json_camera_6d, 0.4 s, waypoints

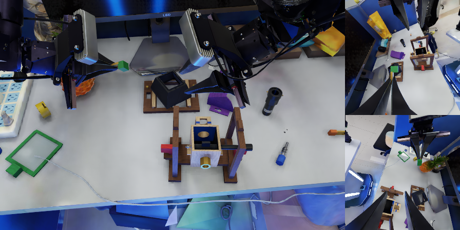R 29 -59 456, -76 40 51, -22 -90 38, 36. L -115 -92 504, 84 1 55, 12 97 -21, 4. Camera 607, 0 -61 -80
{"right": {"position": [0.029, -0.059, 0.456], "rotation": [-0.610, -0.177, -0.773, -0.217, -0.900, 0.377], "gripper": 0.036}, "left": {"position": [-0.115, -0.092, 0.504], "rotation": [0.536, -0.238, -0.810, 0.122, 0.971, -0.205], "gripper": 0.004}}

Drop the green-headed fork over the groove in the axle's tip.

{"right": {"position": [-0.002, -0.077, 0.457], "rotation": [-0.399, 0.232, -0.887, -0.454, -0.890, -0.028], "gripper": 0.036}, "left": {"position": [-0.115, -0.092, 0.504], "rotation": [0.536, -0.239, -0.810, 0.122, 0.971, -0.205], "gripper": 0.000}}
